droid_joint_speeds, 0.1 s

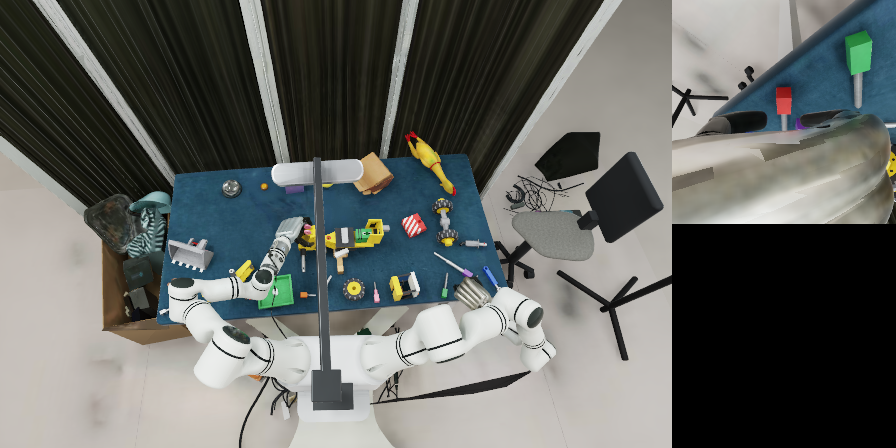R joints 15 -80 -47 -55 -86 104 -39, 225 -469 49, 33 -27 -90, 65 76 1, 31, tips -6 89 124, -20 116 148, -18 82 83, -33 77 73, -53 77 67. L joints -42 -98 -32 -98 25 49 47, 440 58 100, 2 -69 -72, 100 2 1, 45, tips -4 87 142, 13 127 162, 19 77 104, 39 77 99, 54 76 80. Camera -154 7 1356, 45 -3 -89, -6 -100 0

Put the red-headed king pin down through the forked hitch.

[0.02, -0.03, -0.01, 0.02, -0.01, -0.11, -0.02, 0.62, 0.000, 0.000, 0.000, 0.000, 0.000, 0.000, 0.000, 0.000, 0.000, 0.000, 0.000, 0.000, 0.000, 0.000, 0.000, 0.00, 0.00, 0.00, 0.00, 0.00, 0.00, 0.00, 1.00, 0.000, 0.000, 0.000, 0.000, 0.000, 0.000, 0.000, 0.000, 0.000, 0.000, 0.000, 0.000, 0.000, 0.000, 0.000]
